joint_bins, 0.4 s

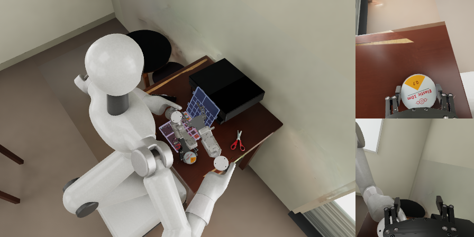R joints -27 61 5 -121 57 -30 55, 272 -104 364, 13 96 25, 93 -20 31, 70. L joints -26 13 70 -100 0 49 -39, 228 -172 32, -5 -65 -76, -100 8 0, 66. Camera -122 -534 1284, 30 41 -86, 80 -60 0

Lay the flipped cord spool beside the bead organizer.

128 128 128 128 128 128 128 255 129 128 129 130 128 125 129 185
